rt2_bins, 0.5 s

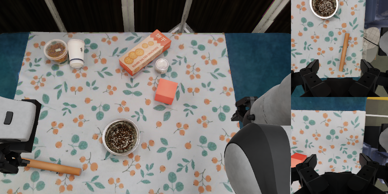R 327 -254 309, -2 -1 -100, -100 -2 2, 85. L 320 247 305, -4 -2 -100, -100 2 4, 85. Camera 229 -17 831, 36 -2 -93, -1 -100 2

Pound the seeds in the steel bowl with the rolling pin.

0 128 128 128 128 128 128 0 115 146 75 129 132 119 0
